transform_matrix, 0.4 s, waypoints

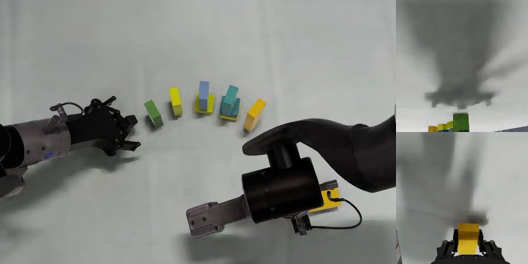R 238 -142 30, 4 -22 -97, 97 23 -1, 30. L 368 126 45, 34 -62 -70, 87 48 0, 0. Camera 149 2 865, 24 2 -97, 0 -100 -2
right matrix: -0.225 0.973 0.041 0.238 0.948 0.229 -0.222 -0.142 -0.226 -0.011 -0.974 0.030; gripper: 0.030
left matrix: -0.343 0.875 0.342 0.368 0.615 0.484 -0.622 0.126 -0.710 -0.003 -0.704 0.045; gripper: 0.000

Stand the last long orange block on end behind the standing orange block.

right matrix: 0.040 0.999 0.003 0.256 0.996 -0.040 0.076 -0.126 0.076 0.000 -0.997 0.065; gripper: 0.000
left matrix: -0.345 0.875 0.341 0.367 0.619 0.485 -0.618 0.125 -0.706 -0.002 -0.708 0.045
